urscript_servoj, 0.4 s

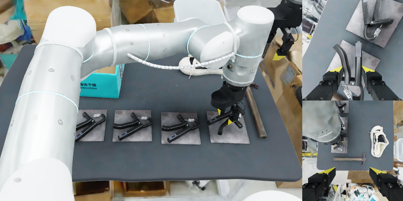R joints -26 77 13 97 -65 -1 25, 818 -445 299, 1 1 -100, 100 1 1, 85. L joints 138 6 -33 69 75 11 90, 706 -324 56, -11 -4 -99, 89 44 -12, 47. Camera 141 -4 849, 63 -3 -77, -2 -100 2
servoj([-0.4500, 1.3384, 0.2242, 1.7014, -1.1307, -0.0232, 0.4362]) # right
rq_move(0) # right
servoj([2.4047, 0.1034, -0.5803, 1.2094, 1.3055, 0.1856, 1.5624]) # left
rq_move(116) # left

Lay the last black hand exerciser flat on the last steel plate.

servoj([2.4131, 0.0982, -0.5823, 1.2012, 1.3001, 0.2023, 1.5624]) # left
rq_move(255) # left
